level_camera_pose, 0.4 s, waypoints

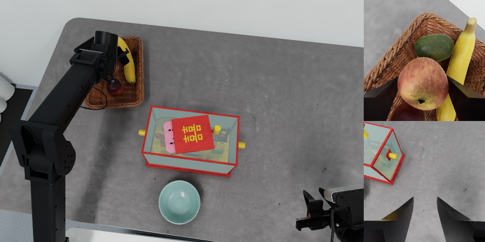R 305 553 48, -9 77 64, 99 0 14, 35. L -257 685 492, -24 79 57, 81 -16 56, 70. Camera 765, 0 92 38, 100 0 0
R576638262491577564599500514035 L436671373476579557581484556070

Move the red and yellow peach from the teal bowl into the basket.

R576638262491577563599500514036 L436676374476578558582484555058
